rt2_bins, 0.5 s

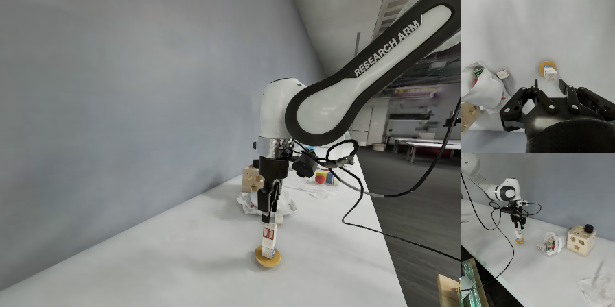R 463 158 139, 3 -1 -100, -30 95 -2, 57. Camera 222 522 391, 73 -65 -19, -66 -75 2

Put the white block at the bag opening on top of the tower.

0 141 97 126 127 118 76 91
